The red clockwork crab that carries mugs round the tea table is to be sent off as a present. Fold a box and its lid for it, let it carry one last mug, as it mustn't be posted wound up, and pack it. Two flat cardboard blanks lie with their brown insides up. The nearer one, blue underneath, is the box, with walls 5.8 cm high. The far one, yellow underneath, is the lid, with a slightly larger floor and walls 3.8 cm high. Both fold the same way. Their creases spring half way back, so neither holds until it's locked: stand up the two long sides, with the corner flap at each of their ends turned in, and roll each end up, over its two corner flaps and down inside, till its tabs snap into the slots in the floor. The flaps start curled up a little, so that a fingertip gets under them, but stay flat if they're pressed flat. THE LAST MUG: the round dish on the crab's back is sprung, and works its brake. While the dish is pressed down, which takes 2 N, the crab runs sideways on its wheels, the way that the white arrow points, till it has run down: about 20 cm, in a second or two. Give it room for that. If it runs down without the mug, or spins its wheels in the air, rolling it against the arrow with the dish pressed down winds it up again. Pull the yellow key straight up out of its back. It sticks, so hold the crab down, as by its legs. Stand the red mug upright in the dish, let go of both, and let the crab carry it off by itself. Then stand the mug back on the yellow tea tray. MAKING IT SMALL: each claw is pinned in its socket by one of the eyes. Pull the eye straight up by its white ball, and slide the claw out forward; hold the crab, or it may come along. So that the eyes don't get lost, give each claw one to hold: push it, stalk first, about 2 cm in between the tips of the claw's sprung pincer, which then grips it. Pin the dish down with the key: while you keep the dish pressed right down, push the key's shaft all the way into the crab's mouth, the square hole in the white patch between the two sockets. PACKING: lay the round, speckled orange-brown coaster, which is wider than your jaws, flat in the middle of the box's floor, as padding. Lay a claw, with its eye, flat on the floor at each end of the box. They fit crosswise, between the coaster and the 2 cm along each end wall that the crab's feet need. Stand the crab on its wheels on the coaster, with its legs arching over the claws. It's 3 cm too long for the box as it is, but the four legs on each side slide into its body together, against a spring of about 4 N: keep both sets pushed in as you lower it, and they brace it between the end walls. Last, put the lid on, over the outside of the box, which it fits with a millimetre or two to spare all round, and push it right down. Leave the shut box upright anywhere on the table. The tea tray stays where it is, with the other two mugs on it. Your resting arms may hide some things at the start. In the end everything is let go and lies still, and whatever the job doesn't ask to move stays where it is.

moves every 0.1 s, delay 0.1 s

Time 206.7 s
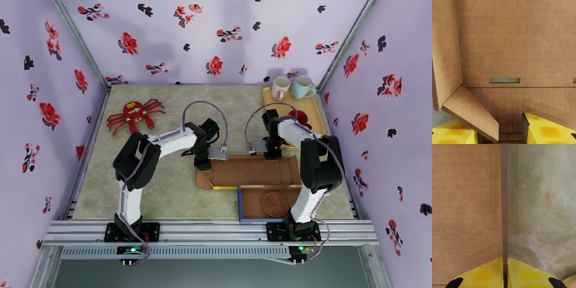C560 R563735370502600501499499600003 L495736361522598495502495400029

R498503494 L500487499504500502500
R498503494 L500487498504500502500
R498503494 L500487498504500502500
R498503494 L500487499504500502500
R498503494 L500487499505500502500
R498503494 L500487499504500502500
R498503494 L500487499504500502500
R498503494 L500487492504500502495
R498503494 L500487486504500502495
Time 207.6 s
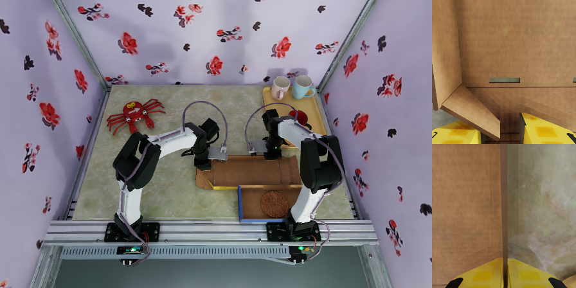C560 R563735370502600501499499600003 L495736361522598495502495400025

R498503494 L500487487504500502494
R498503494 L501486492505500502494
R498503494 L501468498505499502494
R498503494 L500450499505499502494
